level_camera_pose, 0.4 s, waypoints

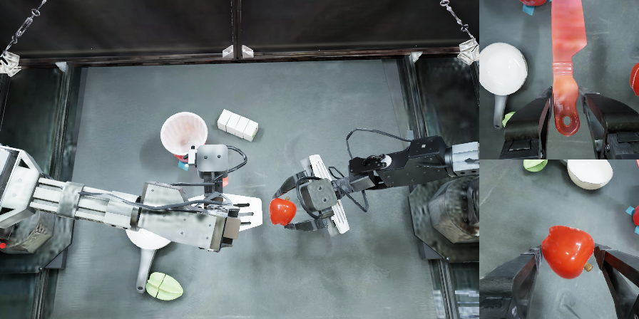R 76 820 194, -79 59 -18, -34 -17 92, 54. L -55 761 179, -7 93 37, 100 4 8, 27. Camera 948, -1 94 34, 100 1 0
R519705299421559482466483592054 L486690295493593537600504508027

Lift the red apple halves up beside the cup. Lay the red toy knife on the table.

R521701306411544494487487598013 L494705285497583556600501505000
